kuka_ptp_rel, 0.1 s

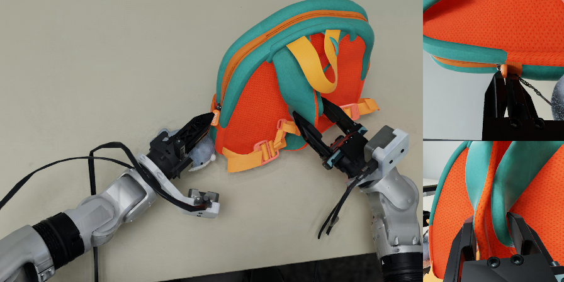R joints -19 -31 3 15 35 -17 42, 352 -118 140, 71 67 21, 68 -73 7, 33. L joints -51 48 -73 2 30 7 23, 353 24 102, 71 -71 -5, 0 7 -100, 4. Camera 100 22 681, 35 0 -93, -1 -100 0

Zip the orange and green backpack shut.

R: PTP_REL {A1 -0.27, A2 -0.27, A3 -0.07, A4 -0.08, A5 -0.11, A6 0.34, A7 0.24}
R: GRIP(27.3)
L: PTP_REL {A1 -0.04, A2 0.15, A3 0.14, A4 -0.36, A5 0.01, A6 0.09, A7 0.04}
L: GRIP(20.2)
